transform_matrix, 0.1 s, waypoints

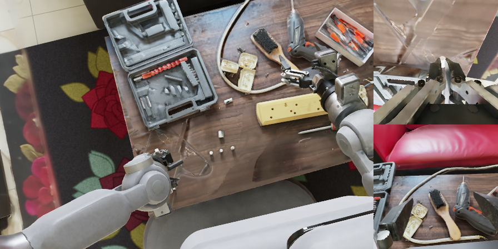R 419 -216 194, 80 11 -59, 14 -99 0, 88. L 260 169 59, 29 -9 -95, -12 98 -13, 8. Camera 150 118 1274, 14 -3 -99, -22 -98 0
right matrix: 0.583 0.142 0.800 0.419 0.085 -0.990 0.114 -0.216 0.808 0.002 -0.589 0.194; gripper: 0.088
left matrix: -0.950 -0.124 0.285 0.260 -0.155 0.984 -0.087 0.169 -0.270 -0.127 -0.954 0.059; gripper: 0.008

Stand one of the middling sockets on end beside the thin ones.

left matrix: -0.931 -0.330 0.153 0.263 -0.358 0.908 -0.217 0.154 -0.067 -0.257 -0.964 0.067; gripper: 0.000
